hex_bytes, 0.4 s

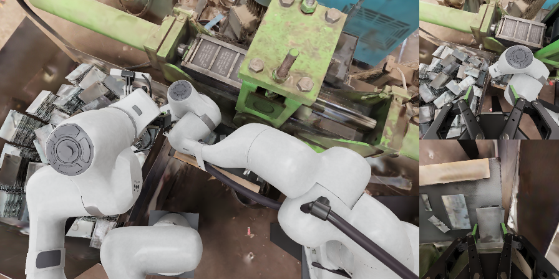R -83 955 309, 0 100 1, -89 0 46, 57. L -170 608 230, 5 87 49, 99 0 -11, 88. Camera 996, 0 97 25, 100 0 0

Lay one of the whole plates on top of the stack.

803800804800800800753800800800800800800001
